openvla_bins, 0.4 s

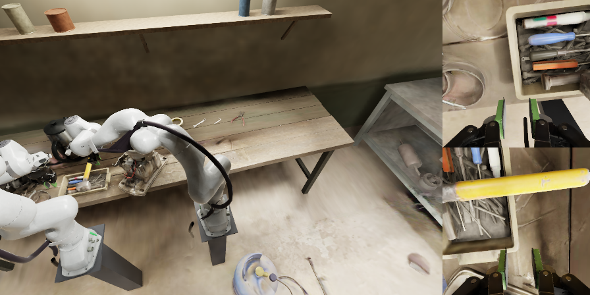R -761 83 1292, -8 64 77, -18 -76 62, 32. L -956 210 1180, 3 65 76, 99 -15 9, 31. Camera 1154, 0 -66 -76

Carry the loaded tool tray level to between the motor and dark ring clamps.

128 128 128 127 128 128 91 128 128 128 129 128 129 92
